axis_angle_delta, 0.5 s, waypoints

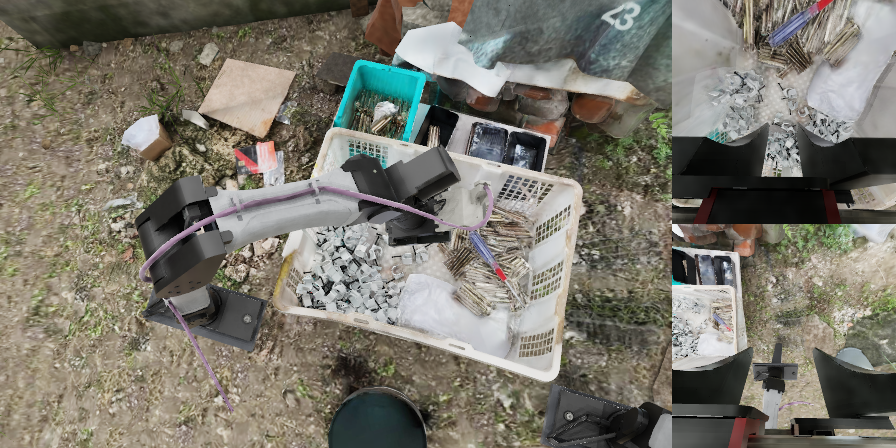R 276 -411 635, 49 1 -87, 0 -100 -1, 87. L 231 28 368, 4 -43 -90, -96 -25 8, 39. Camera 53 6 1196, 18 19 -97, 27 -95 -13

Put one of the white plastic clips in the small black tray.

right position: 0.0 0.0 0.0
left position: -3.1 0.2 -7.7; rotation: 0.37 0.44 0.82 5.0; gripper: 4.0
